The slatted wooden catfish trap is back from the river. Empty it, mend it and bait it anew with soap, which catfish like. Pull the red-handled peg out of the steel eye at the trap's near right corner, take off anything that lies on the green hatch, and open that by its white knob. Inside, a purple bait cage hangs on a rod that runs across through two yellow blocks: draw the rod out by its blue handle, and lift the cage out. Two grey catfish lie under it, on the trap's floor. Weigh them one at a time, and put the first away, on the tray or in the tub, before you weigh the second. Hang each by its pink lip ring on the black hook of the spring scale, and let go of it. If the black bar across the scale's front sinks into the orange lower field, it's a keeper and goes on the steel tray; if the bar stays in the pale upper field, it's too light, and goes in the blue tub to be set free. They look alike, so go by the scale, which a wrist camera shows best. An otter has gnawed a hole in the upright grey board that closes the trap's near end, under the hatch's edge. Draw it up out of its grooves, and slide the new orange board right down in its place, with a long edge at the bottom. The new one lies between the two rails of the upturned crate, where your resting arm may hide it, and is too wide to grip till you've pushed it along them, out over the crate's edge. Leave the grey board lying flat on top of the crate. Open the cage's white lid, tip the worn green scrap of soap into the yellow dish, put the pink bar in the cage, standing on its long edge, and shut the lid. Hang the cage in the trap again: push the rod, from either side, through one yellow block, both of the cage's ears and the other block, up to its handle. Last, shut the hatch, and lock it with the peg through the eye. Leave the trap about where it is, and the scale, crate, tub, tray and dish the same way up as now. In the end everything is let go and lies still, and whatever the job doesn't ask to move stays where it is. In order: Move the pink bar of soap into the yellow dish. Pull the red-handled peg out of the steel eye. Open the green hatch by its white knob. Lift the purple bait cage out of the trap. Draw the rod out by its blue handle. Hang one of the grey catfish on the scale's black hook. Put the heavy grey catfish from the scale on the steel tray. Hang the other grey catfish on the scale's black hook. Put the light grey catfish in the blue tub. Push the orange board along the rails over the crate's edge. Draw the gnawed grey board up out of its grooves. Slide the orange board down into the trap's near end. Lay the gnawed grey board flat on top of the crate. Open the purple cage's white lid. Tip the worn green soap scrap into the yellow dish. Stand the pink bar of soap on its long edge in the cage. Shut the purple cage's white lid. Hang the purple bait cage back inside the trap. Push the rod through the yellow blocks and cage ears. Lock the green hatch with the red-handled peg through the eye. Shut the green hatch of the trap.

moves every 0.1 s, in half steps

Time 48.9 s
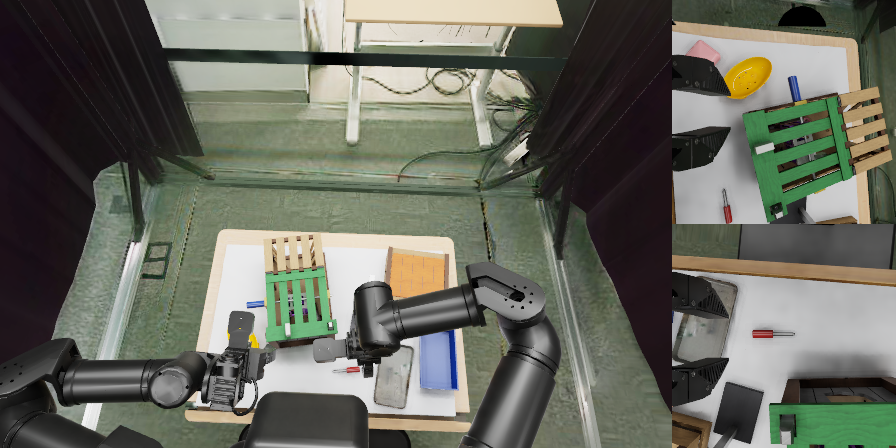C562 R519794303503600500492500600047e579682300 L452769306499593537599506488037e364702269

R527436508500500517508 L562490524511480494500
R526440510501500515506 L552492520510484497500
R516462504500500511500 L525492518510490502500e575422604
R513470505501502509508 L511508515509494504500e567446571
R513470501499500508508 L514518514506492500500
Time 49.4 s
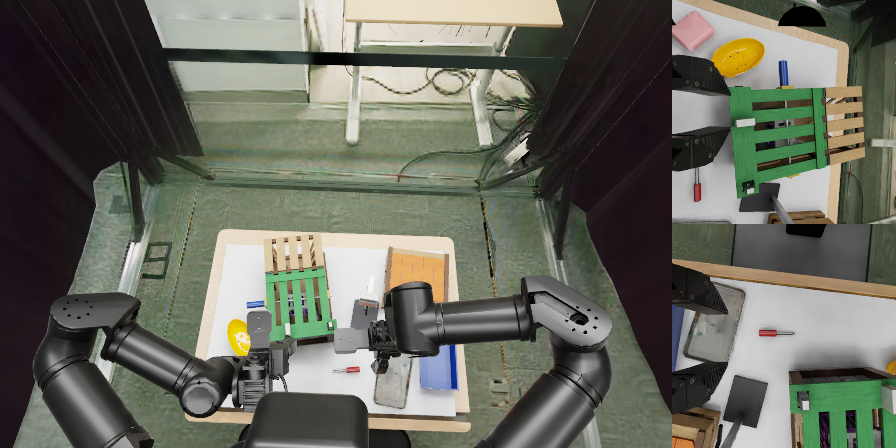C562 R524781305490600499492500600059e596673289 L464769311497589545600501503037e384692296

R513470505502500507506 L514520514506492500500
R510476502500500506500 L510516513504492500500e567476543
R508480501 L507514509504494501500
R506484502500500504500 L506510511504494500500
R504486501e519502479 L507508509
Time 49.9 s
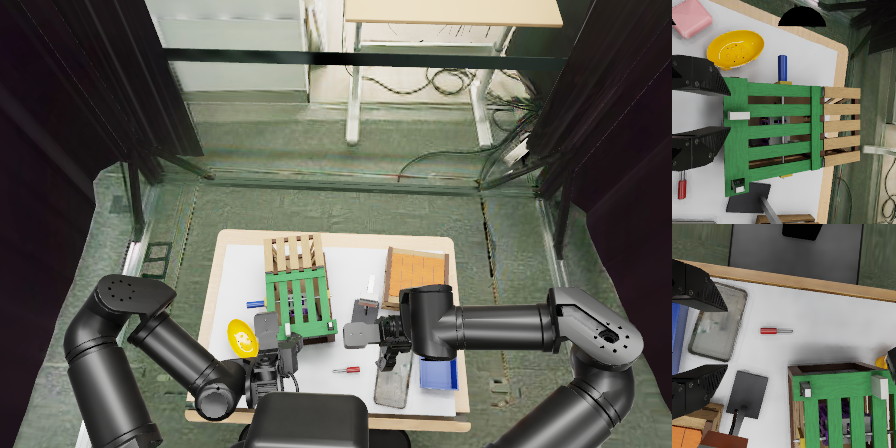C562 R527775306486599499492500600062e602671283 L467772313495588548600500509037e398689305

R507488498499500504500 L506510507502496501500e547486523
R504486500 L508510507504494500500e559482525
R504488501500500504500 L507506509506498500500
R500494500 L500504506
Le509492504
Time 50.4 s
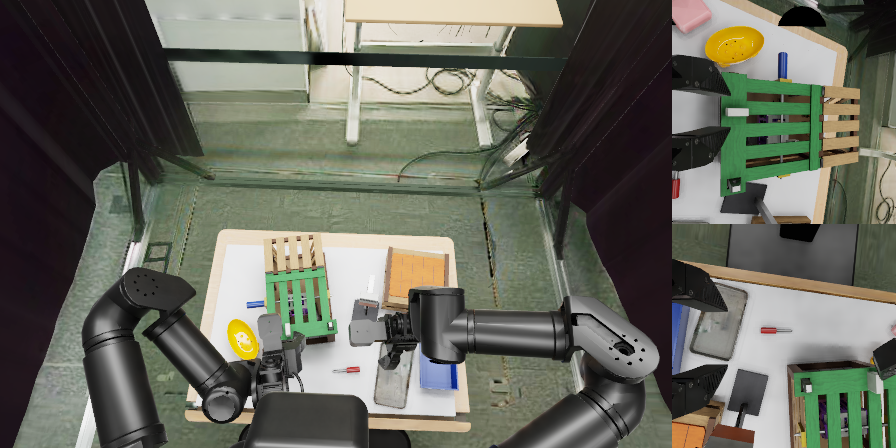C562 R528773306483599499492500600062e606671279 L469774314494587549599500512037e406687308

Le509492504
hold
hold
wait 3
L498524516
L496550533
